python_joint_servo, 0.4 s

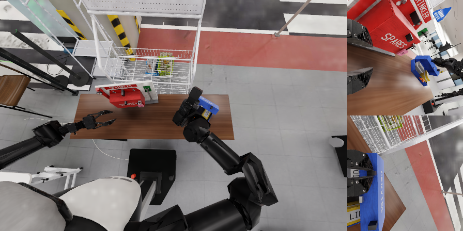R joints -37 -69 57 -118 -107 1 -74, 521 -387 213, 63 -41 -66, -55 -84 -1, 10. L joints -39 68 -87 -87 27 -41 -14, 416 149 149, 39 -88 -26, -87 -26 -41, 43. Camera 240 -253 854, 26 0 -97, 2 -100 0
right.servo_j([-0.642, -1.198, 0.991, -2.056, -1.873, 0.019, -1.291])
right.gripper.move(0.010)
left.servo_j([-0.687, 1.182, -1.512, -1.514, 0.478, -0.714, -0.243])
left.gripper.move(0.043)

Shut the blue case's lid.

right.servo_j([-0.488, -1.176, 1.054, -2.139, -1.664, -0.140, -1.327])
right.gripper.move(0.006)
